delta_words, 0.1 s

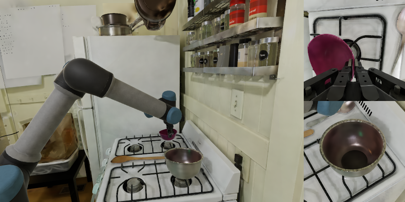R 98 431 926, 3 95 32, 12 31 -94, 4. Camera 517, -1 22 98, 100 4 0

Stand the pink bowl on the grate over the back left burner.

R down 3 tipaway 0 close 4
